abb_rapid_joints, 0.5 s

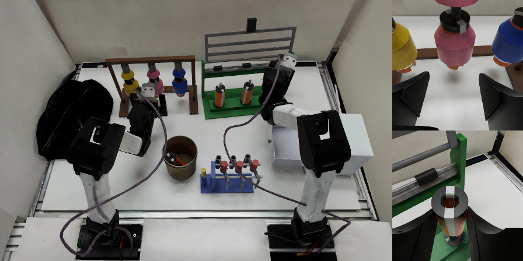R joints 13 113 67 36 39 7, 546 -288 163, 89 -44 -13, -45 -89 -1, 38. L joints -17 112 43 64 -13 -2, 487 193 105, 99 -7 -8, -7 -100 1, 73. Camera -178 14 954, 52 1 -85, 0 -100 -2
T_ROB_R: MoveAbsJ [12.9,113.1,67.1,36.1,38.6,6.9], vmax, fine, tool0;
T_ROB_R: g_MoveTo 37.6;
T_ROB_L: MoveAbsJ [-17.4,112.2,43.1,63.9,-13.3,-2.0], vmax, fine, tool0;
T_ROB_L: g_MoveTo 73.2;

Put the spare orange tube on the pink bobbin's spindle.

T_ROB_R: MoveAbsJ [12.9,113.5,65.6,36.6,38.6,7.2], vmax, fine, tool0;
T_ROB_R: g_MoveTo 0.0;
T_ROB_L: g_MoveTo 73.4;
